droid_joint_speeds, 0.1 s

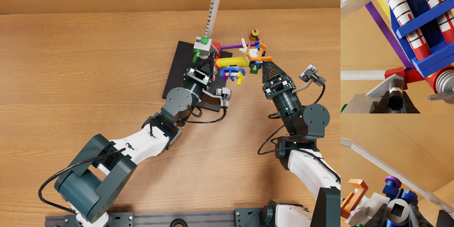R joints -6 79 24 63 -28 59, 386 -220 267, 93 34 12, 29 -49 -82, 22. L joints -42 106 51 55 -10 92, 412 -77 238, 85 -53 1, 2 2 -100, 12. Camera 34 43 928, 32 -1 -95, -3 -100 0

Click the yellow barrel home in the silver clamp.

[-0.04, 0.09, -0.06, 0.17, -0.02, 0.00, 1.00, 0.00, -0.02, 0.02, -0.04, 0.00, 0.00, 1.00]
